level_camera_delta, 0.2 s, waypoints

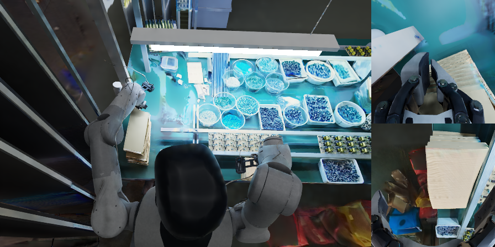R 357 1028 326, 0 100 0, 7 0 100, 126. L -241 1077 731, 0 94 34, 82 19 -54, 0. Camera 1198, 1 87 50, 100 -2 0

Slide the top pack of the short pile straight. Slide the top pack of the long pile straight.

R500500500500500500501 L492497486500500501500
